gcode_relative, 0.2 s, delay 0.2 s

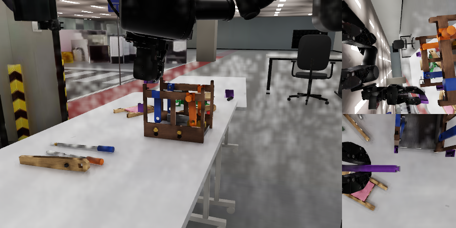R 554 -193 156, 11 15 -98, 99 1 12, 14. L 385 41 323, -9 -99 -13, 99 -10 10, 37. Camera 174 842 318, 27 -92 -27, -96 -28 0

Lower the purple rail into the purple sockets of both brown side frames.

T1 G91 G1 X-2.9 Y25.2 Z10.6 A-0.3 B0.5 C-1.0 S0.0
T2 G91 G1 X-0.2 Y-1.2 Z0.9 A0.0 B0.0 C0.0 S37.4
